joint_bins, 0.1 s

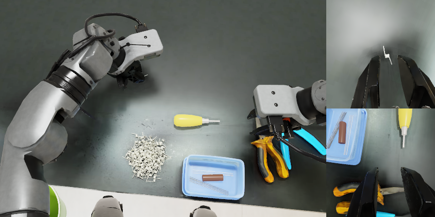R joints -81 -78 86 13 47 -3 73, 276 -164 82, -9 57 -82, 99 15 -1, 26. L joints -81 28 -63 47 -20 42 -63, 388 64 23, 14 -39 -91, -93 -37 1, 20. Camera 86 -12 633, 35 3 -94, 9 -100 0

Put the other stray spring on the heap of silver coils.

128 128 128 128 128 128 128 85 129 127 128 130 128 127 129 65
